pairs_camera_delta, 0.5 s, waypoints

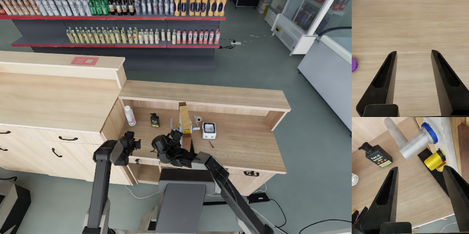R -16 111 899, 17 -42 89, 85 51 8, 47. L -266 157 1094, 16 -34 93, 99 8 -14, 36. Camera 1013, 0 -65 -76

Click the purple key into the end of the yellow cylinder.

R: position x=+0 y=+0 z=+0 rotation rx=+0.1 ry=+0.0 rz=+0.0 grip=+1 | L: position x=-66 y=+11 z=+30 rotation rx=-4.0 ry=-15.3 rz=-13.5 grip=+1
